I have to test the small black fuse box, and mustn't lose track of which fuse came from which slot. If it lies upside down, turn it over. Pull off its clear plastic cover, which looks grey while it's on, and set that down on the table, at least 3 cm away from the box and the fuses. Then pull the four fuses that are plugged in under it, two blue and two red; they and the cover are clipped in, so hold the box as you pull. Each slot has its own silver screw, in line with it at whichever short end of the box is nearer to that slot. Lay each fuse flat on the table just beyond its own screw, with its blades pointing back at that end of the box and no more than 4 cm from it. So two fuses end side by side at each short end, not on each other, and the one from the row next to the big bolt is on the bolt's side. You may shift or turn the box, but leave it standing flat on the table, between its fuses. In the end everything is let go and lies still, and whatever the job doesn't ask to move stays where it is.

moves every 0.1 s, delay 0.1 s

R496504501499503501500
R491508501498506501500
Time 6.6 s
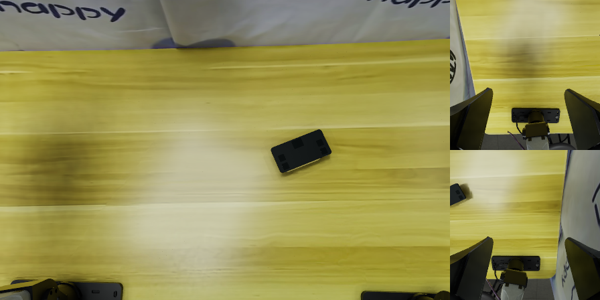C576 R593578281502588547600500496087 L416578288502588547600499497087

R480518503495512503500
R472524504494518505500
R469526505494524505500
R470526506495528505500
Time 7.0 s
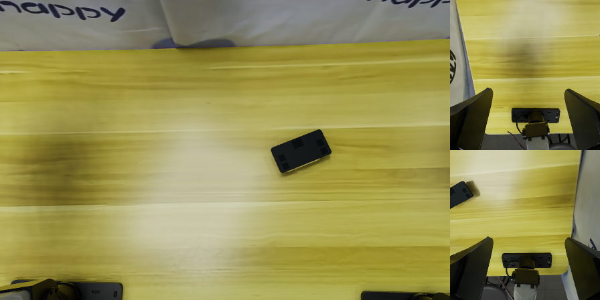C576 R584586281501592539599504487087 L416578288502588547600499497087

R482516506498523503500
R482518507497524503500
R479522507495525503500
R481520506495520502500
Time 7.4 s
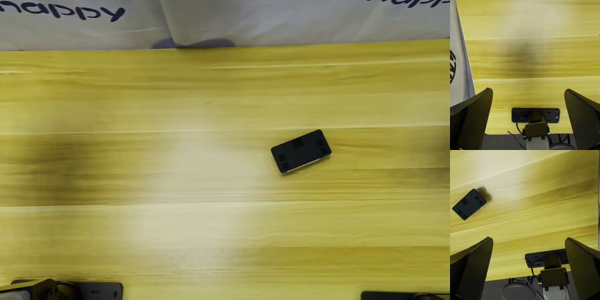C576 R576592282505594534594507467087 L416578288502588547600499497087

R479523506494521503500
R478524506495524503500
R481520504496519502500
R478523504494521503500
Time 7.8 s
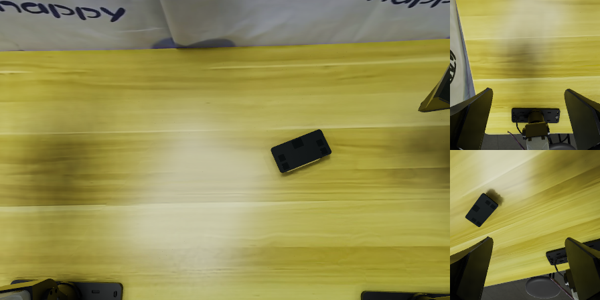C576 R568600283506596526587508452087 L416578288502588547600499497087

R476525506494523503500
R481521504495519502500
R478524503493520502500
R476525504493523503500
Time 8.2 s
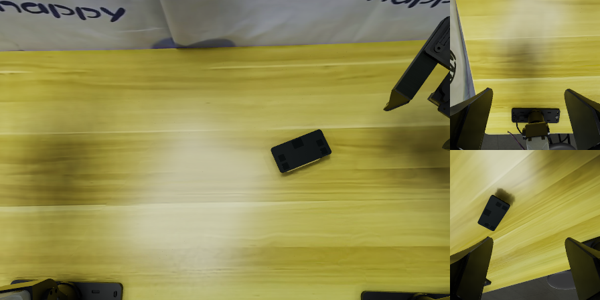C576 R561606284506598520577508437087 L416578288502588547600499497087

R481521502494519502500
R478525502493520503500
R474525502493522504500
R477521500494518503500
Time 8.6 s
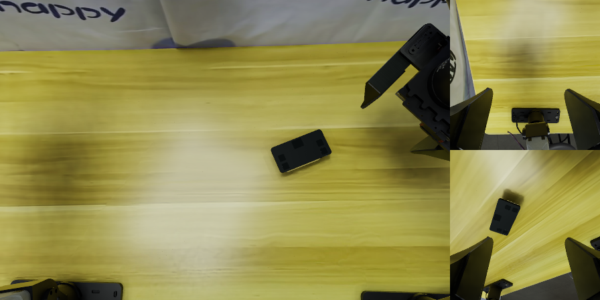C576 R555613286506599514565506424087 L416578288502588547600499497087

R473524500492519504500
R471526500491522505500
R476522499492518505500
R477525497492516504500
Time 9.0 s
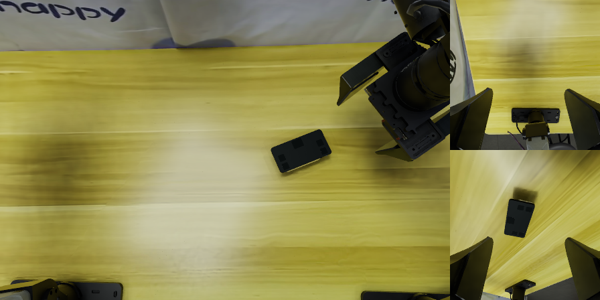C576 R547620288504600507551504414087 L416578288502588547600499497087

R480524497493515504500
R480525497493513504500
R482524496493512503500
R486518496494509502500
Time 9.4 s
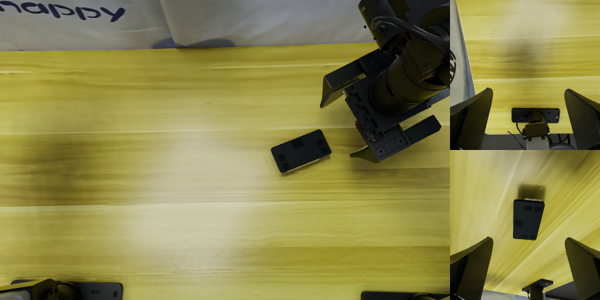C576 R543627288502600503540502409087 L416578288502588547600499497087

R490515495496507502500
R494514494496504501500
R496515493496503500500
R496513494496502500500
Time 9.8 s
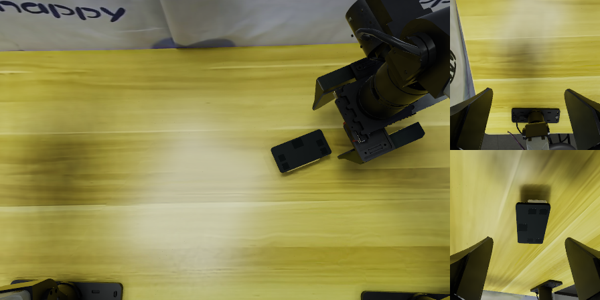C576 R541630289501600503536502407087 L416578288502588547600499497087

R496514494496502500500
R497515493496501500500
R497514492496501500500
R497511492496501500500
